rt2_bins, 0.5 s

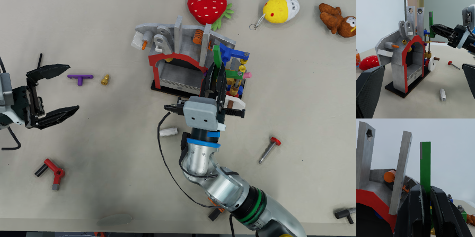R 353 -111 201, 93 -18 31, -26 -94 23, 9. L 326 155 180, 33 -94 12, -94 -33 0, 81. Camera 80 -42 663, 36 0 -93, 0 -100 0

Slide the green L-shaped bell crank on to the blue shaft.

0 128 127 132 128 128 128 255 128 128 128 128 128 128 0
